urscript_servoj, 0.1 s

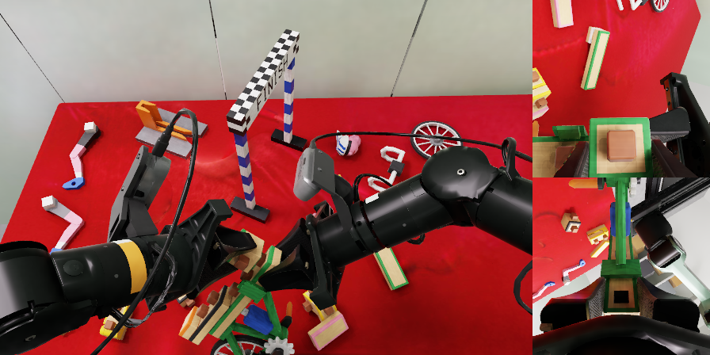R joints 35 82 -50 66 58 -68, 155 3 248, -19 82 -54, -85 13 51, 31. L joints -56 61 -47 3 33 -91, 168 47 278, 34 -68 -65, 35 -55 76, 31. Camera 13 -3 693, 52 3 -85, -1 -100 -4
servoj([0.6142, 1.4227, -0.8670, 1.1435, 1.0151, -1.1939]) # right
rq_move(175) # right
servoj([-0.9818, 1.0718, -0.8289, 0.0476, 0.5758, -1.5964]) # left
rq_move(176) # left

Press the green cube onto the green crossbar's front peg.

servoj([0.6169, 1.4193, -0.8785, 1.1584, 1.0090, -1.1925]) # right
rq_move(255) # right
servoj([-1.0269, 1.0922, -0.8424, 0.1126, 0.5917, -1.6834]) # left
rq_move(255) # left
